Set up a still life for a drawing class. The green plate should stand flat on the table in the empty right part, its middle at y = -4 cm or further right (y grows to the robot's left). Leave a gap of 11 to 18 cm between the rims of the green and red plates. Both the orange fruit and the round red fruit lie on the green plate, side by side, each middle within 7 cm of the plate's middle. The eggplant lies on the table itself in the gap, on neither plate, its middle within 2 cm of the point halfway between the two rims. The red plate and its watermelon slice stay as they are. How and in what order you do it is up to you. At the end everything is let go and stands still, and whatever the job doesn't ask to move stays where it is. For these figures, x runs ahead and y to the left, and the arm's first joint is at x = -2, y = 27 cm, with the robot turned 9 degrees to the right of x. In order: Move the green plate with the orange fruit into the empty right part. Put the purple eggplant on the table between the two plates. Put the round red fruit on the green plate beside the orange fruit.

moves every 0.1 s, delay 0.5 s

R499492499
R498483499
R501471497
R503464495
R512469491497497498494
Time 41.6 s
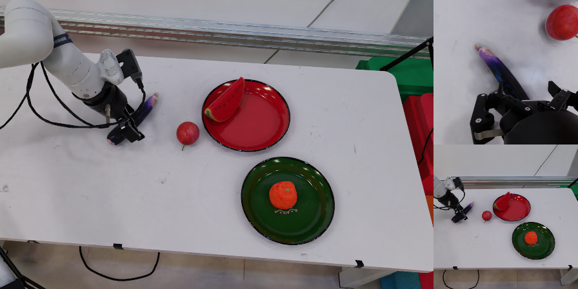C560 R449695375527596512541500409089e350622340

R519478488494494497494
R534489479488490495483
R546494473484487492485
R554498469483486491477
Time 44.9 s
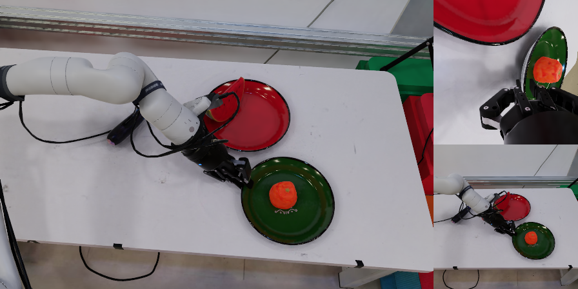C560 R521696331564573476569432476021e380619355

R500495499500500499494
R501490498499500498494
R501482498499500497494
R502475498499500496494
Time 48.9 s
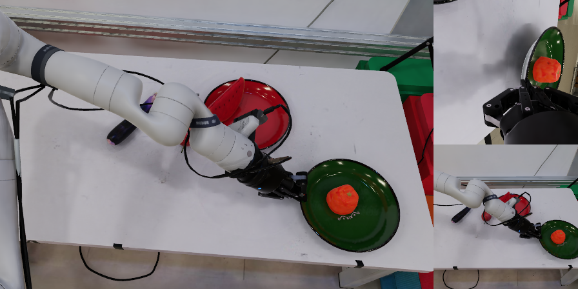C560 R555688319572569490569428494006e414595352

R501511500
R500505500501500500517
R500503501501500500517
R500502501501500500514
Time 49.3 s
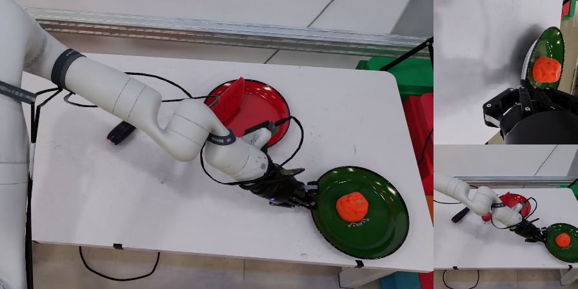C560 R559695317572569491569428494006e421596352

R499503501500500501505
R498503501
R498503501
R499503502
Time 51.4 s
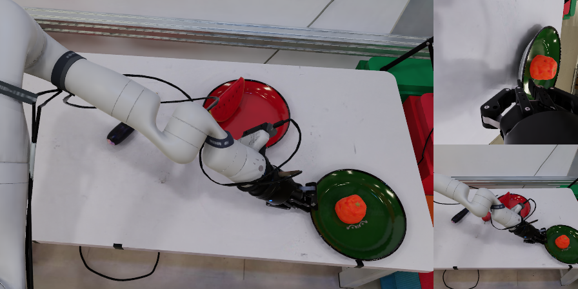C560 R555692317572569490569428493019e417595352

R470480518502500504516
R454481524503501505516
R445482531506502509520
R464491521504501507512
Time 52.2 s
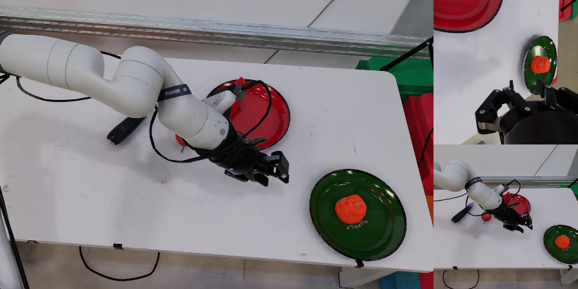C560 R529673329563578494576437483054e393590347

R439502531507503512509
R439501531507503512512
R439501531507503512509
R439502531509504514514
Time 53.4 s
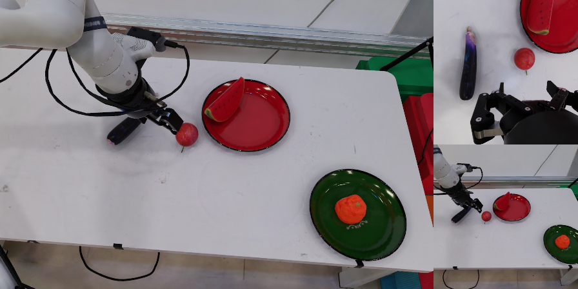C560 R463672362521597515588488455085e368590338

R480503509501500503500
R489502505
R495502502
R497502501
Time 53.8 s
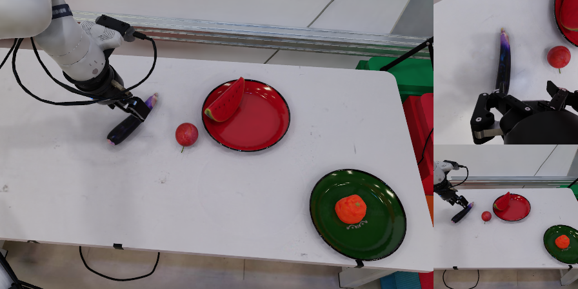C560 R445672371513597520588498452085e359596336

R497502501
R497502500
R497502500
R497502501
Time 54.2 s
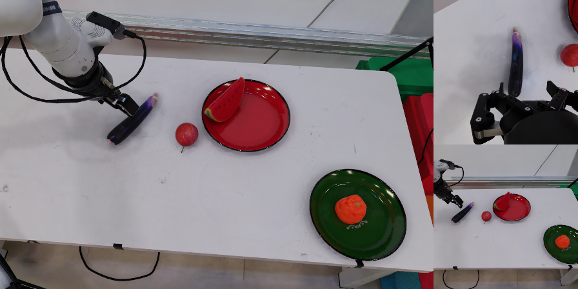C560 R442672373512597521588499452085e357598336

R497502501
R497502500
R497502500
R497502501
R497502501
R497502500
R498509503500501501496
R499516507500503501500
R500528511500505501486
R501537513500506501486
R501541511499504501488
R501542510499502501495
R501536507
R500531505
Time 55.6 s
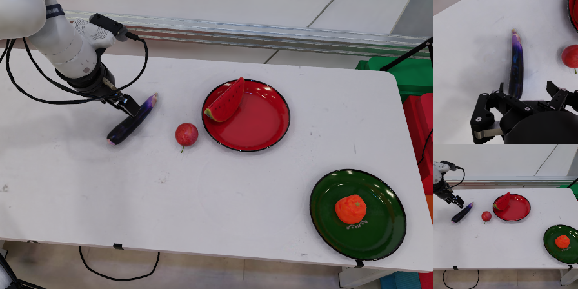C560 R443677376513597521585500448081e357600337

R499521503
R497515501
R497509501499499501460
R497506500499499501460
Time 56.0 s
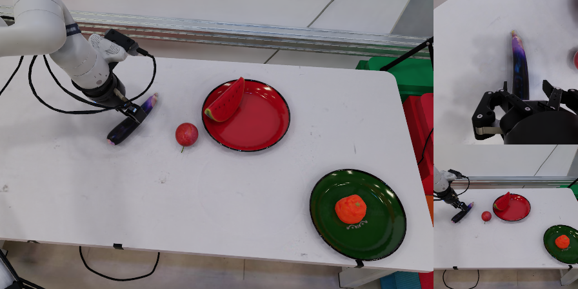C560 R445693380514597520583499444072e357607340

R497504500500500501460
R497503500500500501460
R497503500500500501465
R496502500500500501466
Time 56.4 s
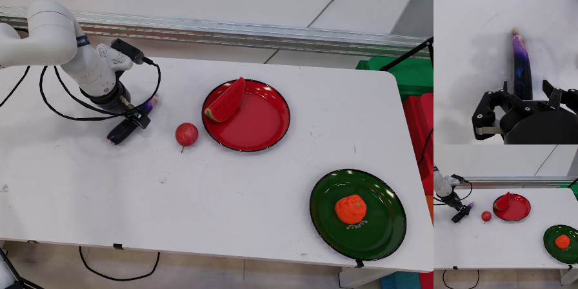C560 R446697381514597520583499445052e357609341

R496502500500500501466
R497503500
R497503500
R496503500
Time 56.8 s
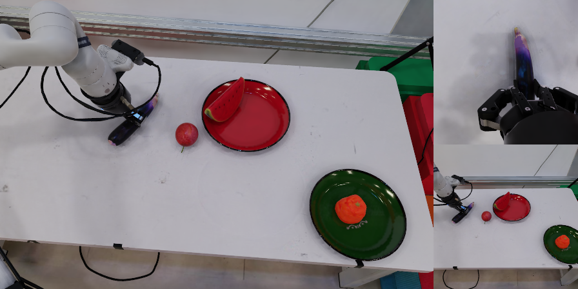C560 R446698381514597520583499445034e357609341

R497502500
R497502500
R497503500
R497503500
R496502500
R496495499
R496489499
R496477500
R496469501
R497471501
R497477501
R497489500
R498497500
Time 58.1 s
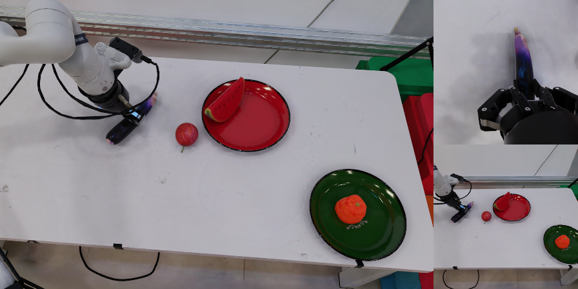C560 R445693381514597520583499445034e357607340

R497502500
R497502500
R497502500
R497502500
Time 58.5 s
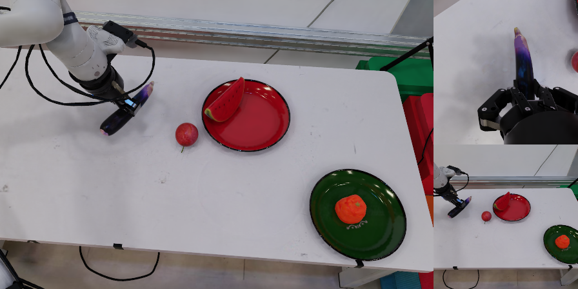C560 R445683381514597520583499445034e358604339

R497502500
R498502500
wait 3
R506494498
R512487496
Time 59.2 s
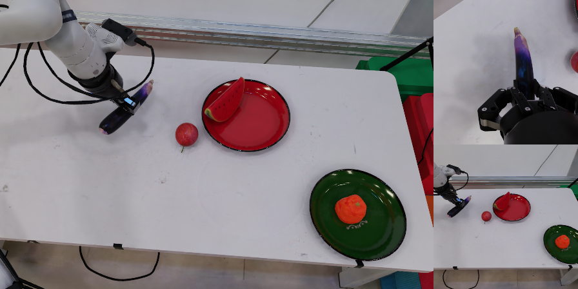C560 R444683381514597520583500445034e359602339

R525479493
R534474490500501500490
R549475486500503500490
R559479483500504501490
R565489481500504501490
R567495480501504501490
R567500479500505501490
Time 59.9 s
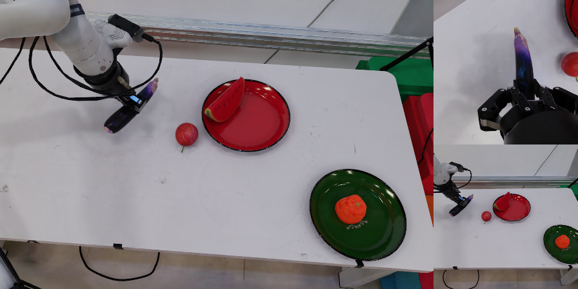C560 R452676378514597520583500445034e367596340

R567500478500505500490
R567501479500504500490
R567501479500504501490
R567502478500504501490
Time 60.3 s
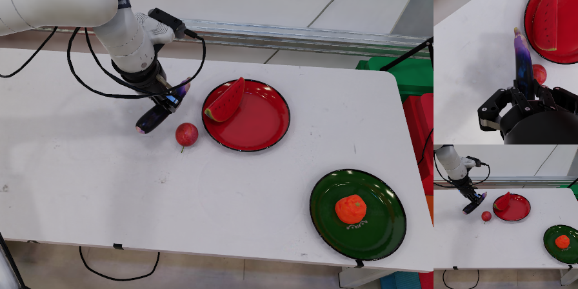C560 R477671371514597519581500441034e387585342

R568503477500505501490
R567505478500504500490
R568506478
R563510479
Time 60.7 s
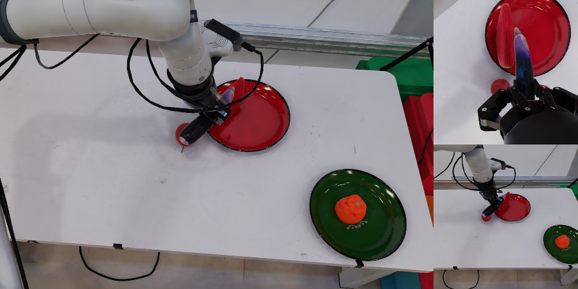C560 R504670363515597518578500437034e411580342

R560512479
R546524483
R535534487500502501490
R517542493
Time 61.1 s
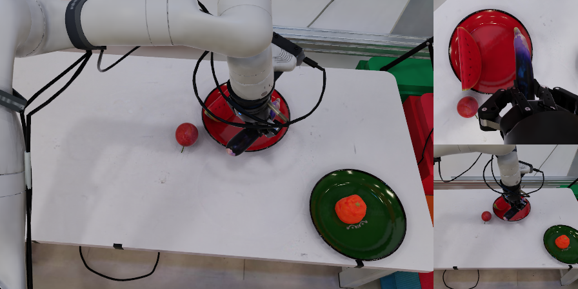C560 R534672354516597518575499434034e440579338

R507544497
R500538499
R499531501
R499520501
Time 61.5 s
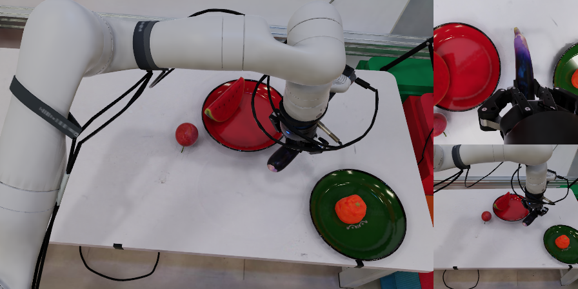C560 R551680348516597517574499433034e455583334

R499514501
R500507500500500500521
R500503501500500500521
R499503500500500500519
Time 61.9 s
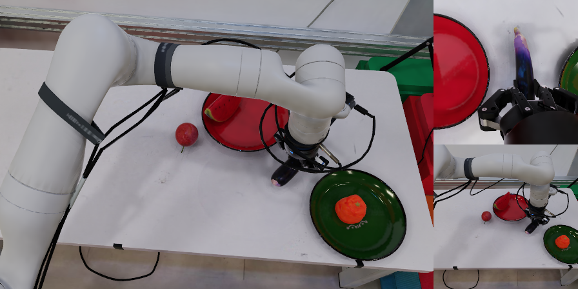C560 R553696348516597517574500433034e460590336

R499501500500500500506
hold
hold
hold
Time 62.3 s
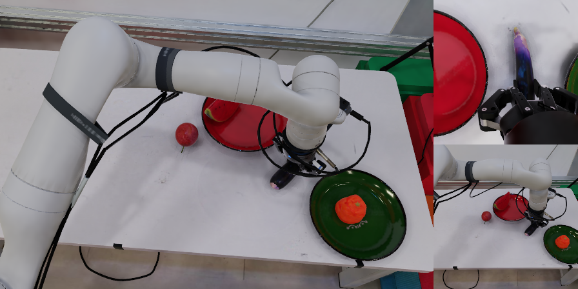C560 R553698348516597517574500433048e460591337

R499492500
R498483499
R498469498
R497460497
R486458500501500499509
R476461503502501499509
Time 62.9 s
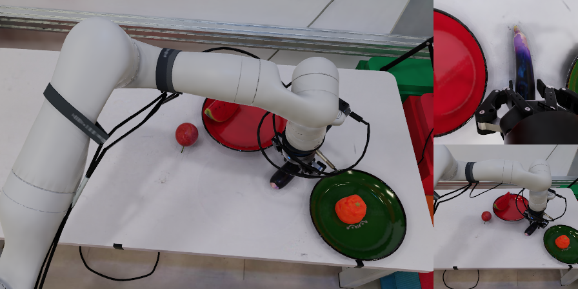C560 R552698348515597517574500432052e460591337

R459468509503501498517
R448472512503502498513
R439480515504503498516
R438486516505503496511
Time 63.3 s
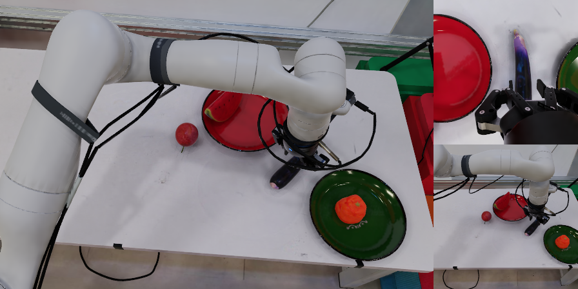C560 R550685347516597518573500432054e455585336

R436494514505503496514
R435498515505503497510
R436502515505503497510
R436504515504503497506
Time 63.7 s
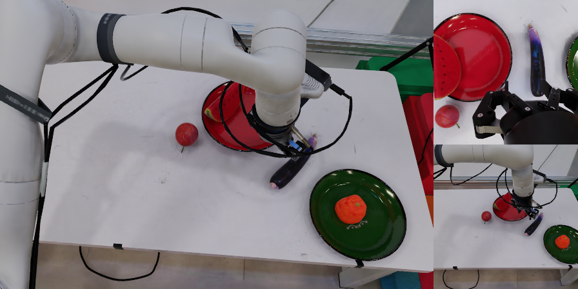C560 R527674351519596522570502429072e431578338

R441506514503502498500
R447506512503501498500
R457506509502501498500
R464506508501501498500
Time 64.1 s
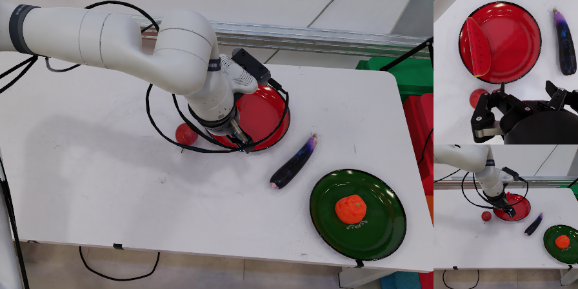C560 R504673356523593527567505426083e406579341

R474504507
R481503504501500499500
R491501502
R497500501
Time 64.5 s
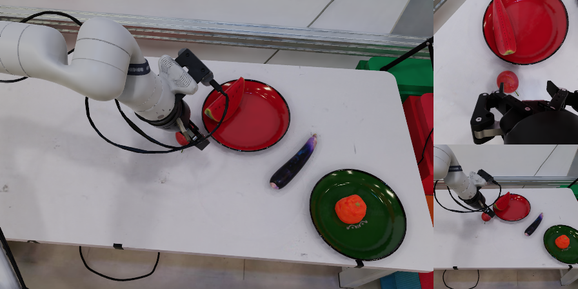C560 R483676360526592530565507424085e382586342

hold
hold
R503507502
R507515505
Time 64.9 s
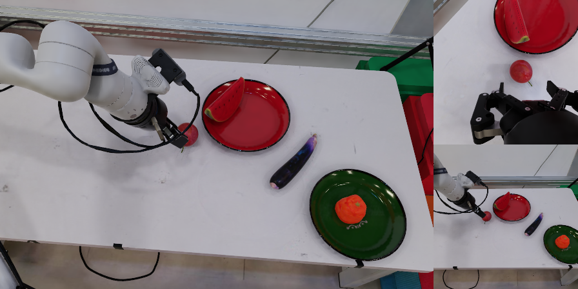C560 R475678362528591531565506424085e371592341

R509527507
R511534509
R510533508
R508530508
R506521505
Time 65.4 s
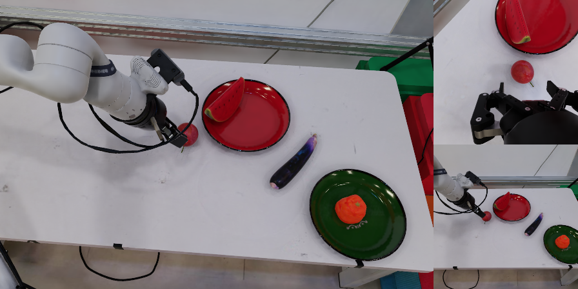C560 R477681364528591532565506424085e372594343

R503514503
R502506501500501500460
R501503500500500500460
R501501500500500500460
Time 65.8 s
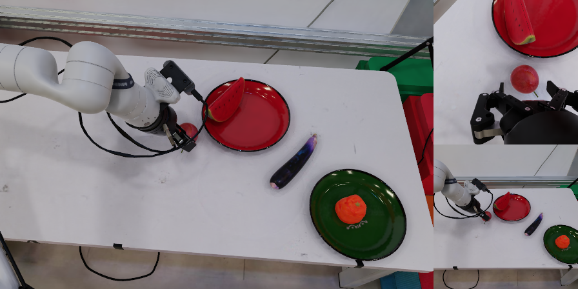C560 R481692368528591532565507424085e376597346

R500501500500500500460
R500501500500500500460
R500501500500500500460
R500501499500500500460
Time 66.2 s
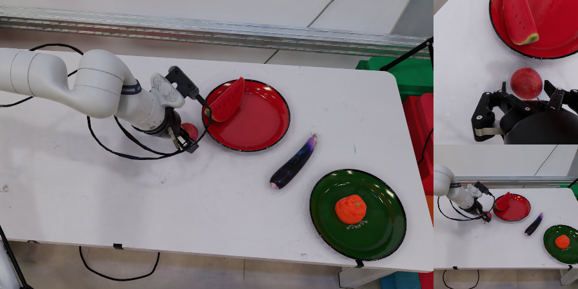C560 R481695368528591531564506424059e377599347

R500494499
R501486500
R502472500
R504463501
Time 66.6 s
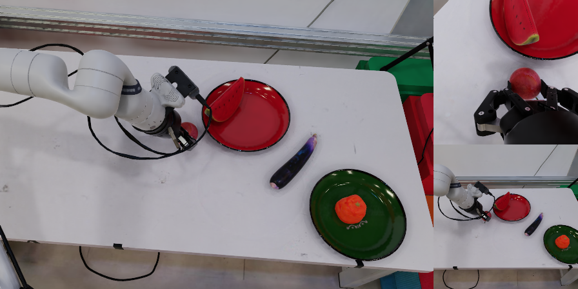C560 R481696369528591532565507424057e377599347

R504466501
R503474500
R501486499
R501495500
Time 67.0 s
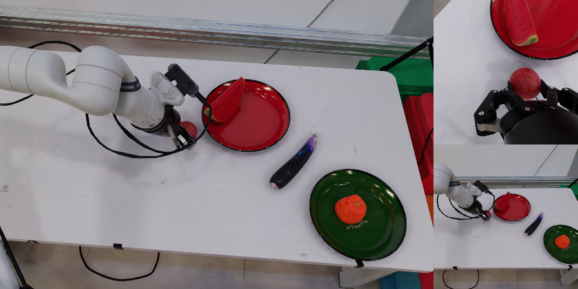C560 R481689368528591531564506424057e377597346

hold
hold
hold
R507494497500501500490
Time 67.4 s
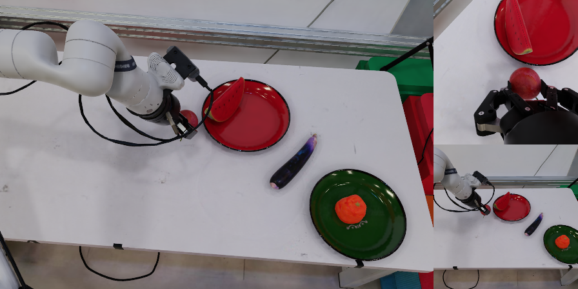C560 R482680368528591532564507424057e377593344

R513489494500502500490
R525483487500503500490
R533479483500503500490
R546480477500506500490
R554484473501509500490
R560492469500511501490
